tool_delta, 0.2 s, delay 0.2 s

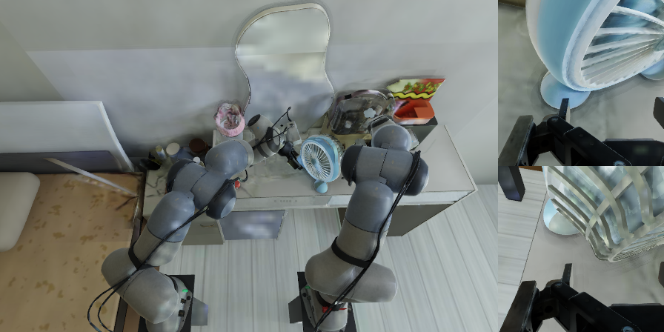R 418 1152 653, -70 72 -4, -17 -11 98, 87. L 230 1136 689, 64 76 -12, 12 -25 -96, 87. Camera 1369, -1 86 51, 100 1 0

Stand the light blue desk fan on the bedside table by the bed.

R503498500500500500501 L500500500500500500501
